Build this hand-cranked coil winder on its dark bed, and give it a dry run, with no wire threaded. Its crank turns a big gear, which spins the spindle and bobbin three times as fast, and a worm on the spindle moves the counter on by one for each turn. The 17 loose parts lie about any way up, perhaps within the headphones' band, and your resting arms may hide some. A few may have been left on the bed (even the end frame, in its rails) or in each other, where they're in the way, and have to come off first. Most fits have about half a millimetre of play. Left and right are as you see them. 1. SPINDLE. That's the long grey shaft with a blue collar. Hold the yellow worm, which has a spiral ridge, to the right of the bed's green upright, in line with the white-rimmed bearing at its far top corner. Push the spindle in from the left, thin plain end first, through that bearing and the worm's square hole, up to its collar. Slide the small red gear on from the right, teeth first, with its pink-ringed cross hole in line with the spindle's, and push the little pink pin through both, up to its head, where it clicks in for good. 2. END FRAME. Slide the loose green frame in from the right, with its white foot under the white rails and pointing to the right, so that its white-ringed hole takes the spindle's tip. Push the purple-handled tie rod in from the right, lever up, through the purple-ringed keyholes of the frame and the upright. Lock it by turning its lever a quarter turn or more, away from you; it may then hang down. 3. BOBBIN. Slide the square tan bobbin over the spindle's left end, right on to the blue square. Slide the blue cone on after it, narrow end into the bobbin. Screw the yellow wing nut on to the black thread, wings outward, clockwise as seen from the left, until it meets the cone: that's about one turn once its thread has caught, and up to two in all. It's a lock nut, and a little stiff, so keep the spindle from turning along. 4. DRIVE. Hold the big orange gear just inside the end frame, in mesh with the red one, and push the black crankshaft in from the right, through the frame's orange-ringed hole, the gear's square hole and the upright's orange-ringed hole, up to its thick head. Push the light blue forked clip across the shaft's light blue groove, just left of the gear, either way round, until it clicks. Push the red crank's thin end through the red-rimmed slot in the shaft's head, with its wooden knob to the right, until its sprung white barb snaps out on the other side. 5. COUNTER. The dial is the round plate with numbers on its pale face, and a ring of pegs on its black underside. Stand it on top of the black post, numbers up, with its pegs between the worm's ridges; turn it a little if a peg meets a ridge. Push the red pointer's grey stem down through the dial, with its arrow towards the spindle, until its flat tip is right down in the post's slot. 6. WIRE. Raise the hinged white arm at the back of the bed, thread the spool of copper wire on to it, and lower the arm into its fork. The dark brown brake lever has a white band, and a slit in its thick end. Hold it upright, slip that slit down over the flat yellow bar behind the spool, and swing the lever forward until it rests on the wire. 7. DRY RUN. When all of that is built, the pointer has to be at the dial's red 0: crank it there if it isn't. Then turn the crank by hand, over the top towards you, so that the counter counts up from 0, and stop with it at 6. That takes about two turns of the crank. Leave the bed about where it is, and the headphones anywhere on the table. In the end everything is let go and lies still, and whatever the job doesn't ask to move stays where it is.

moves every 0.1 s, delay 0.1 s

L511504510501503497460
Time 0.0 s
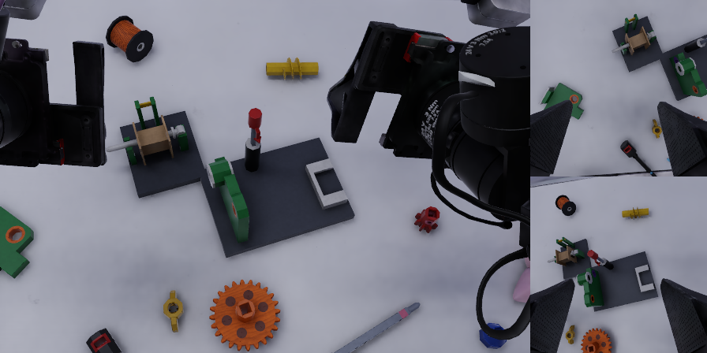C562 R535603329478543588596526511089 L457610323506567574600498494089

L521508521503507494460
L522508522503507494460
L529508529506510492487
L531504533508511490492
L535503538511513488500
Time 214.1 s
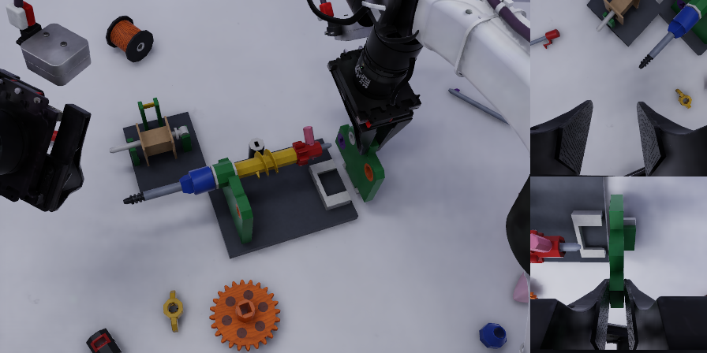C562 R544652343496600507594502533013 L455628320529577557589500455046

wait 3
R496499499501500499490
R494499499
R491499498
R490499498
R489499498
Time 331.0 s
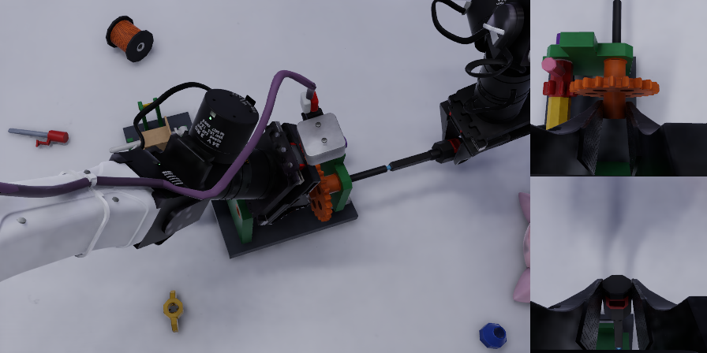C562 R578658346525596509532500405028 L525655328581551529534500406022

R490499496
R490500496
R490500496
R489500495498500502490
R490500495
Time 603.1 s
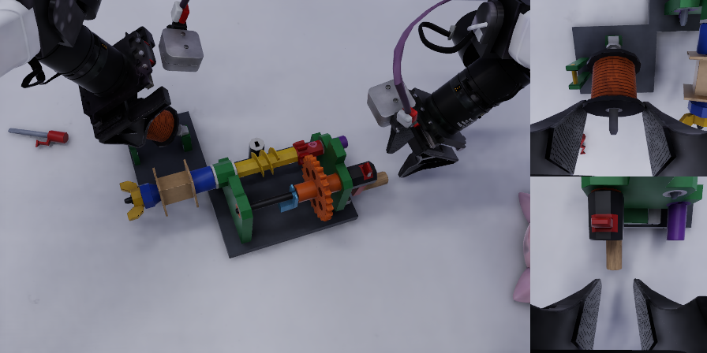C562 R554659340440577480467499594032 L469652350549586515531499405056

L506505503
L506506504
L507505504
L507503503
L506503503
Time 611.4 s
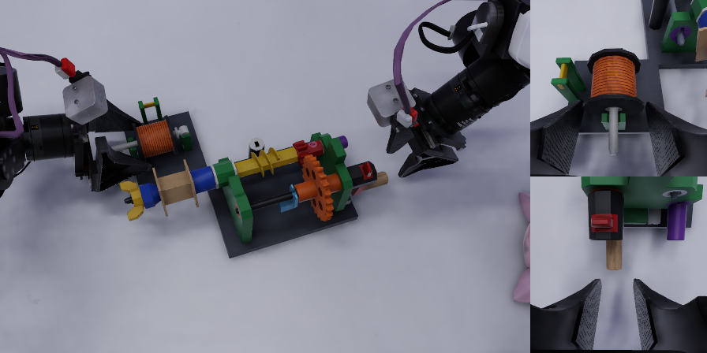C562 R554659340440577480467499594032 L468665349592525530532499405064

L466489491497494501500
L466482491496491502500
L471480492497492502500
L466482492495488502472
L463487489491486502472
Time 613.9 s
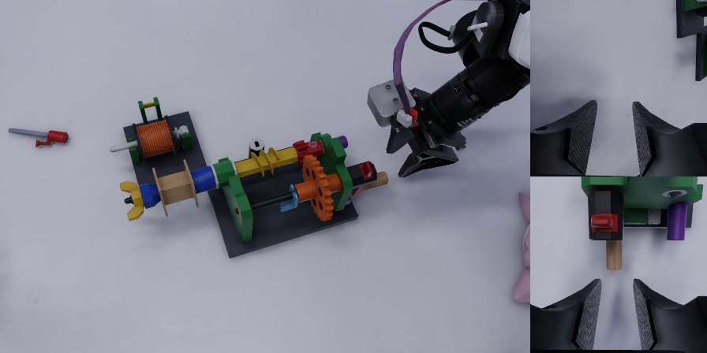C562 R554659340440577480467499594032 L417662307543561566574434513037

L496503470482478492500
L496503471482478492500
L497503473482478492500
L497504475482478491500
L498504476482478491500
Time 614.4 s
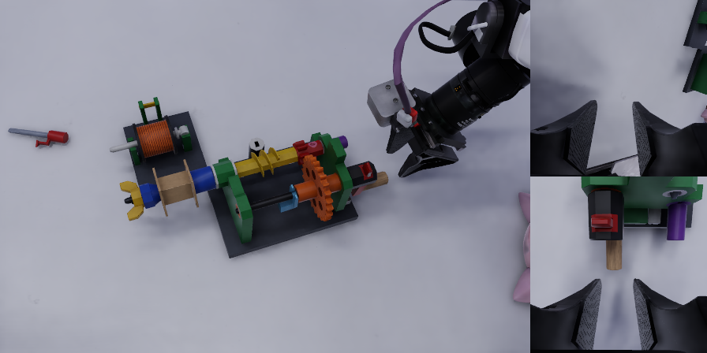C562 R554659340440577480467499594032 L415662297533569564558432544037

L498504478482478491500
L497504479483477491500
L497504480483477491500
L496504481483477491500
L496503482483477491500
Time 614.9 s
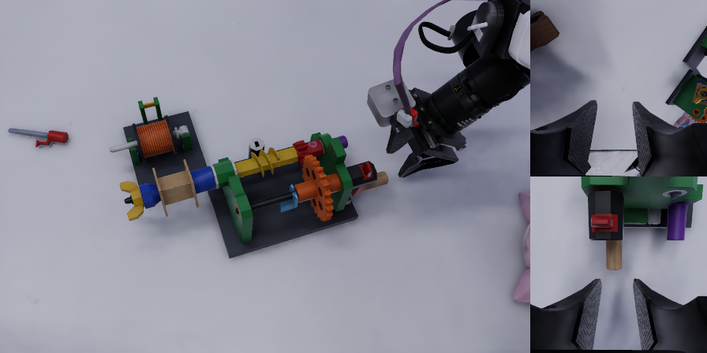C562 R554659340440577480467499594032 L415663291526577559534436569037

L494503483483477491500
L493503484483476491500
L492503485483476492500
L491502486483475493500
L489501488483475493500
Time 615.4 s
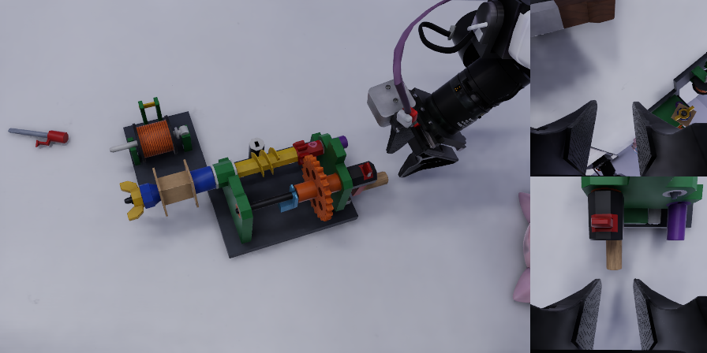C562 R554659340440577480467499594032 L413664287522583551505447584037

L487500488484474494500
L484500489484474494500
L482499489484474495500
L480499490484474496500
L479498490485473497500
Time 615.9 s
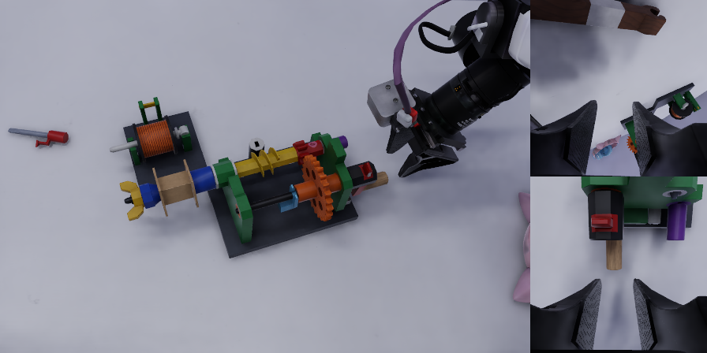C562 R554659340440577480467499594032 L411665284517589543475462589037

L479498489485473497500
L479498488485472497500
L478498487485472497500
L477498487485472498500
L478498485485472498500
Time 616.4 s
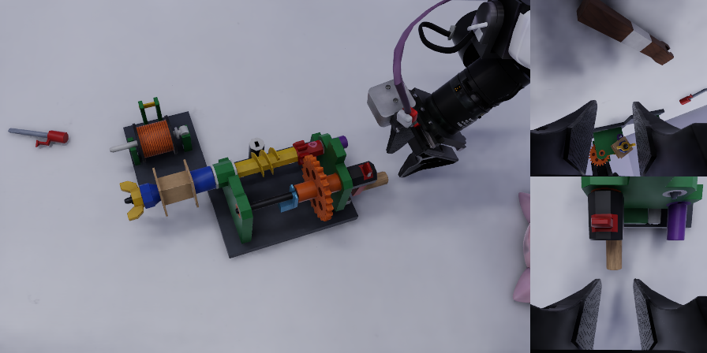C562 R554659340440577480467499594032 L406666282512593534446477581037

L478498485485472498500
L478498484485472498500
L478498483485472498500
L478498482485472499500
L478498481485471499500
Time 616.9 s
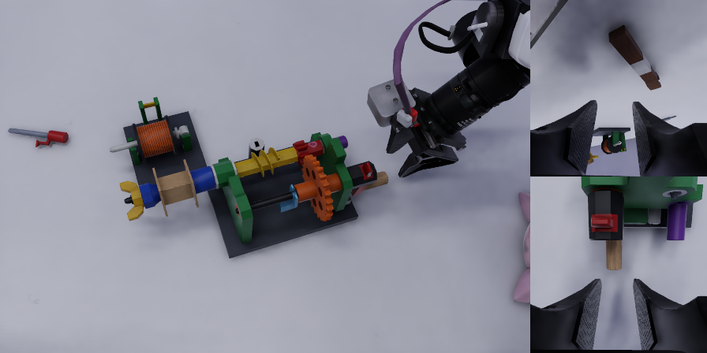C562 R554659340440577480467499594032 L401666279508597524422491562037

L479498481486473500500
L480497481487475500500
L482497482488479501500
L486496485490485502500
L487496486490487502500
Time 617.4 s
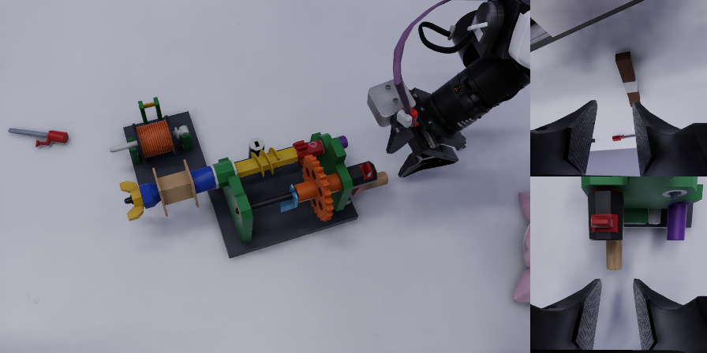C562 R554659340440577480467499594032 L396667275505599516408499538037

L488496486490487502500
L486495485490486502500
L487495485491487502500
L488495486492490502500
L491496488493494502500
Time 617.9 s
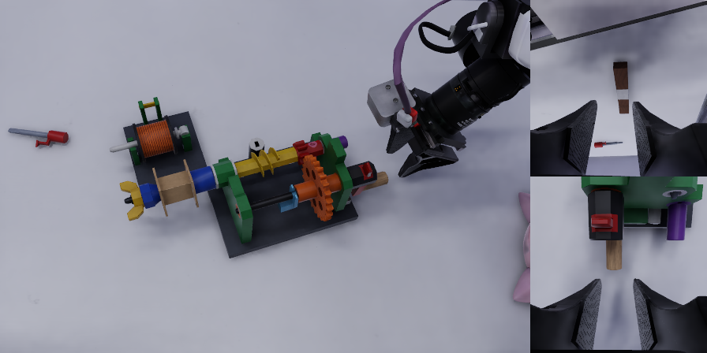C562 R554659340440577480467499594032 L394667273504599511403501525037

L493496490494496502500
L493495491494498502500
L493495491494498502500
L494495491494499502500
L494496492495499502500
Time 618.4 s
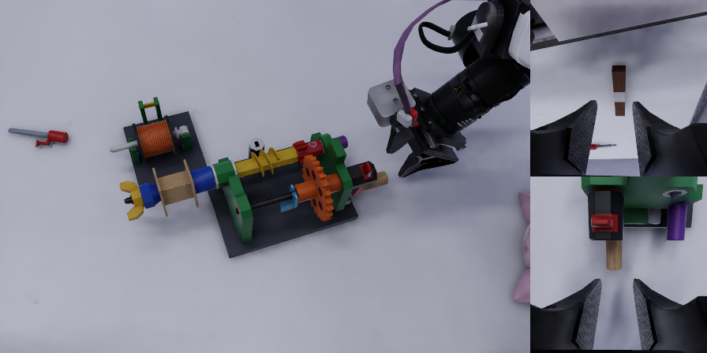C562 R554659340440577480467499594032 L393666272503600509402501521037

L497498494497500501500
L500500496
hold
hold
hold
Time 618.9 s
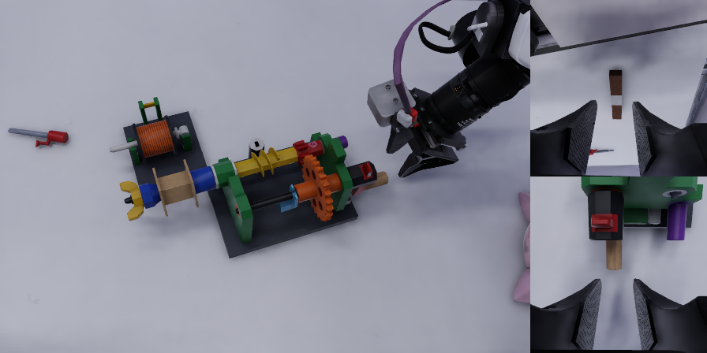C562 R554659340440577480467499594032 L391666270502600505402501520037

hold
L500508503500500500494
L500515503500500500494
L499516504500500500495
L500520503
L501519503
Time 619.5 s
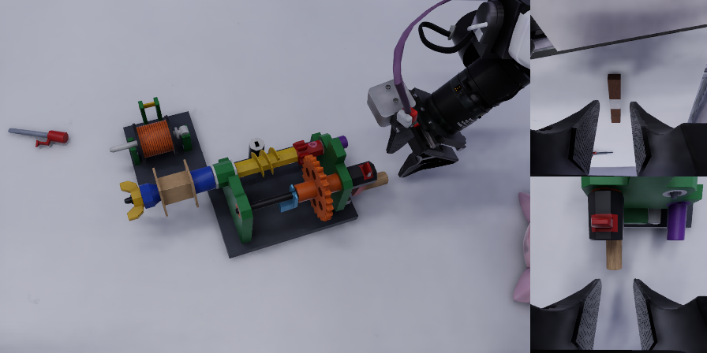C562 R554659340440577480467499594032 L391668270502600505402501520031

L501519503
L501517504
L501516504
L501516503
L502516503
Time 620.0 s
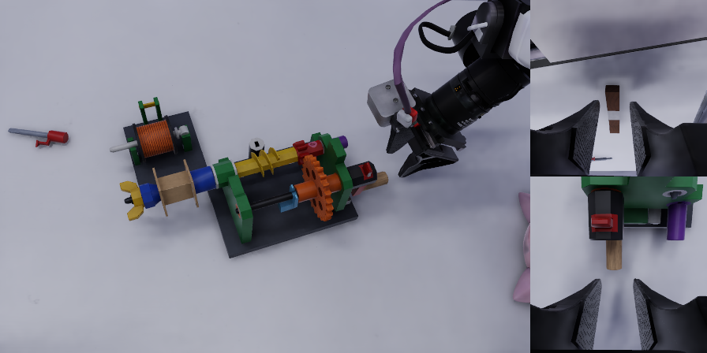C562 R554659340440577480467499594032 L391672271502600505402501520031

L502514502
L502511502
L502508502
L503507502
L504507501
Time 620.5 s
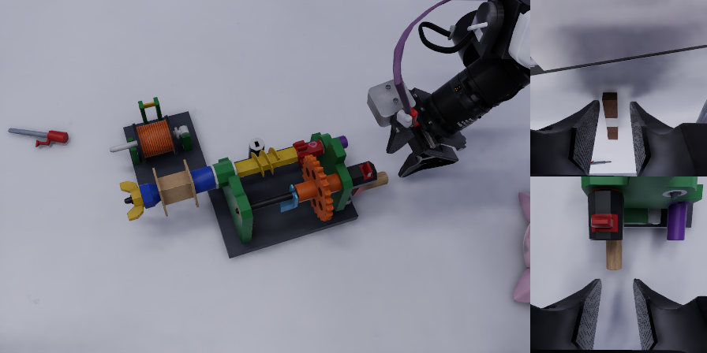C562 R554659340440577480467499594032 L390674271502600505402501519031

L504507501
L504506501
L502504501
hold
hold
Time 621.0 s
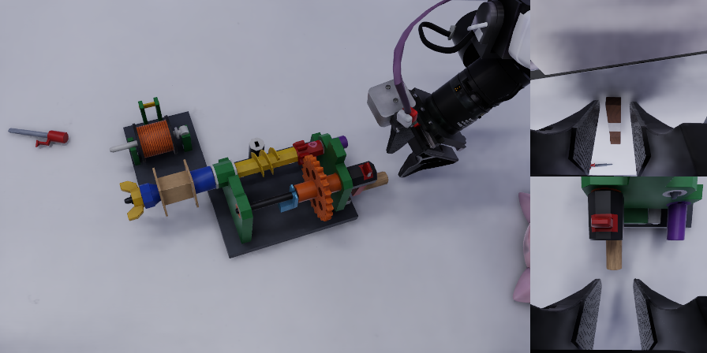C562 R554659340440577480467499594032 L391676271502600505402501520031

hold
hold
hold
L501500500499500500469
L500500500499500500469
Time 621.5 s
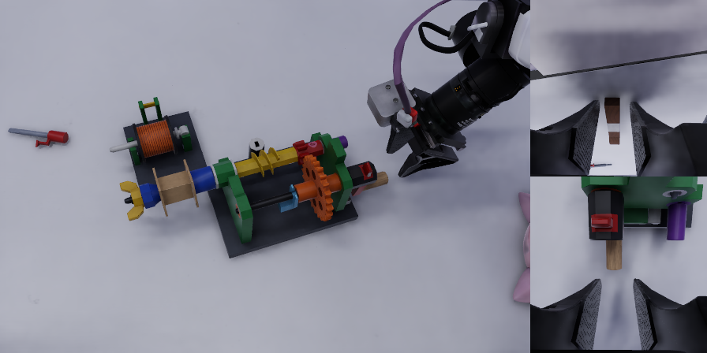C562 R554659340440577480467499594032 L391676272502600505402501519025

L500500500499500500481
L500500499499500500487
L500500499499500500487
L500500499499500500487
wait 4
L500485499
L501471499
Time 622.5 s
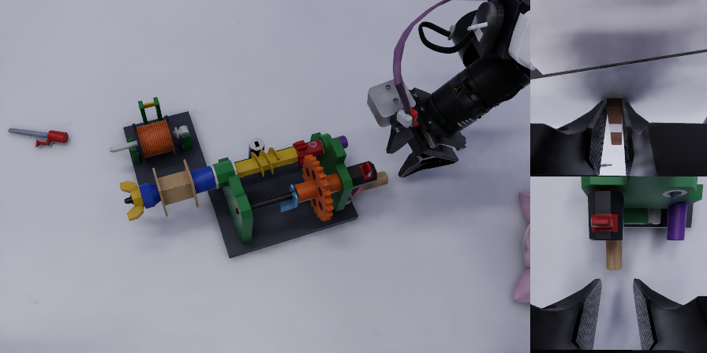C562 R554659340440577480467499594032 L391676272502600505402501519014

L502465501499508504490
L502464505500515508490
L506472506499521510490
L509479505498524510490
L506482506498525512490
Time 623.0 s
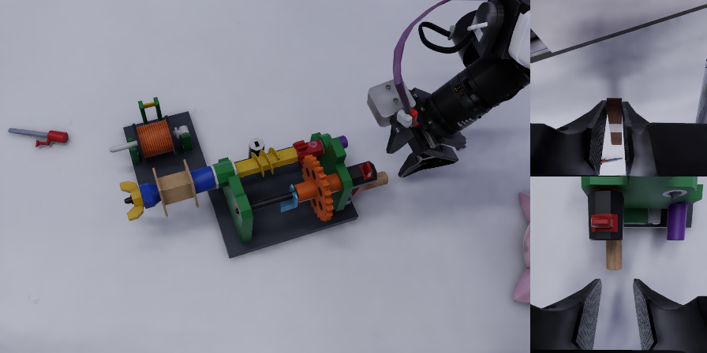C562 R554659340440577480467499594032 L392667272495600502405494531014

L503483506498526513490
L499485509498527514490
L497488510497527514490
L493490513497527514490
L489490516497526515490
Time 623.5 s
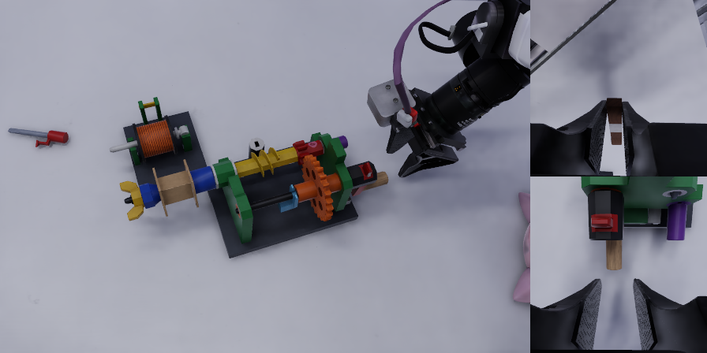C562 R554659340440577480467499594032 L394663275481598501420484558015

L484489520498526517490
L481488524499526519490
L479486528500526520490
L478485531501526520490
L478484534501525520490
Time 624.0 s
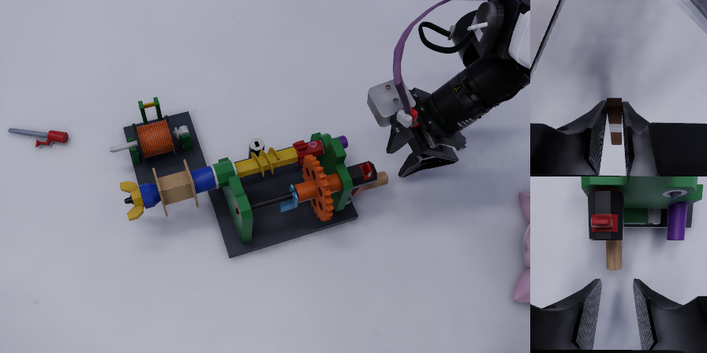C562 R554659340440577480467499594032 L393662281468595504445478580015

L479484537501525520490
L480482541502525521490
L480480544503525521490
L481477547504525522490
L483476549504524523490
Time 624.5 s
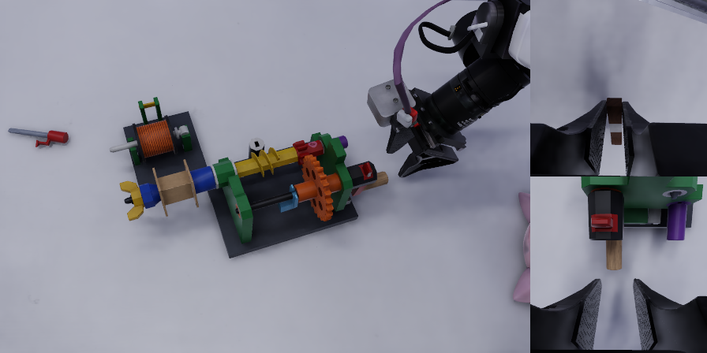C562 R554659340440577480467499594032 L391661291454588513476474593015

L486473552505524523490
L487470555506524524490
L490468556507523524490
L493465558508523524490
L499464559509522524490
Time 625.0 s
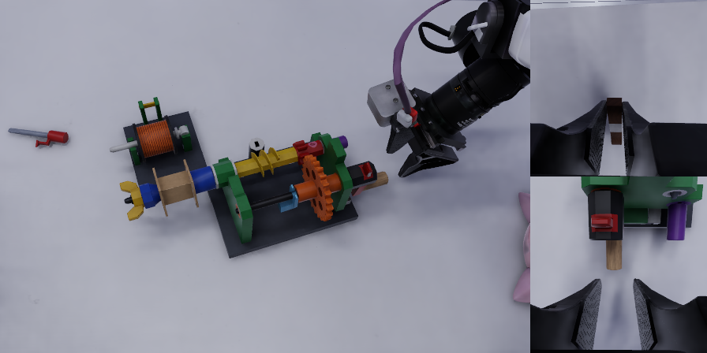C562 R554659340440577480467499594032 L392659305444578528511474596015

L502462560509522523490
L499465547509515518490
L502464546510514518490
L505463546511514518490
L507466543510513516490
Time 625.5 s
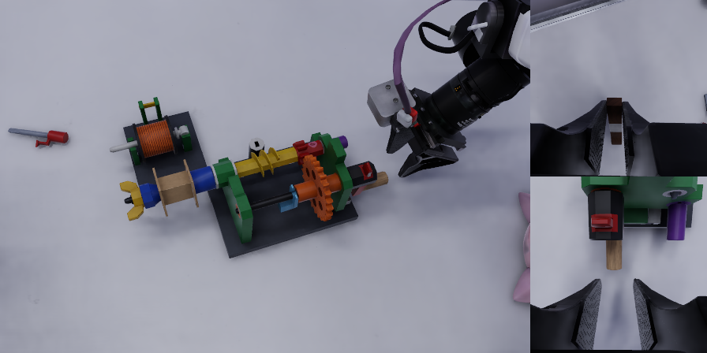C562 R554659340440577480467499594032 L396654319439566543538477590015

L512464545511515516490
L514461545512514517490
L514462543512513516490
L520461544513514516490
L521459542513513515490
